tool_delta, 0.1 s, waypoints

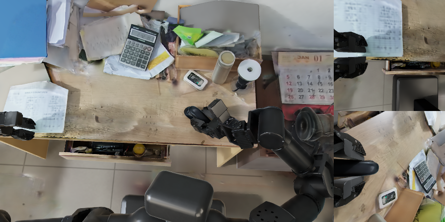R 131 1084 348, -49 71 50, 72 0 70, 39. L -529 1098 290, 34 94 6, 1 7 -100, 10. Camera 1147, 0 95 32, 100 0 0

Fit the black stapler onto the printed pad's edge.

R506494502502501498461 L511497497504501499490
